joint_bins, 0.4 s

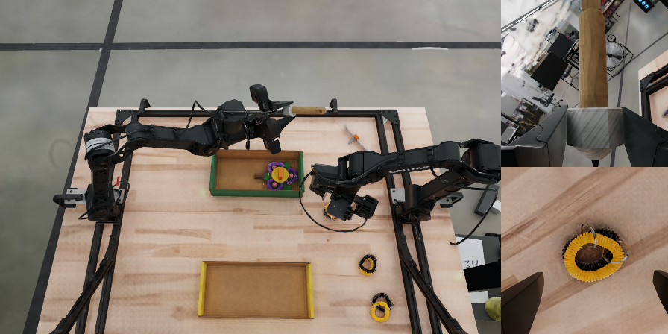R joints -7 84 46 -53 -4 -67, 17 -243 63, -7 2 -100, 50 86 -2, 80. L joints 20 113 75 36 -6 51, 215 -89 272, 43 -90 -4, -58 -24 -78, 36. Camera -301 6 1047, 41 1 -91, 0 -100 -1

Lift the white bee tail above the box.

128 128 128 128 128 128 255 89 150 92 186 132 51 0
